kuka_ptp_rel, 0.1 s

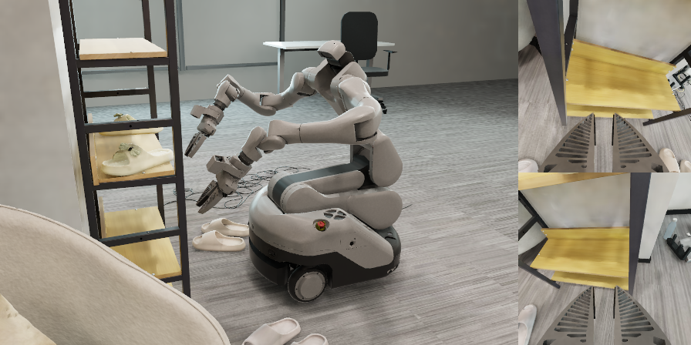R joints -36 -56 2 -119 122 -68 -57, 556 -241 563, 62 25 -75, 19 -97 -16, 34. L joints -19 76 82 -117 -125 25 36, 605 195 500, 59 -28 -76, -4 -95 31, 30. Base. Head 0 43. Camera 914 1666 1174, -32 -88 -34, -94 34 0

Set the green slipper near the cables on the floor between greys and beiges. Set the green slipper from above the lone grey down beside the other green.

R: PTP_REL {A1 5.68, A2 -3.15, A3 -5.34, A4 0.23, A5 3.89, A6 2.57, A7 -0.63}
R: GRIP(36.7)
L: PTP_REL {A1 -0.91, A2 -0.35, A3 -1.25, A4 -1.62, A5 -2.40, A6 0.44, A7 3.43}
L: GRIP(31.7)
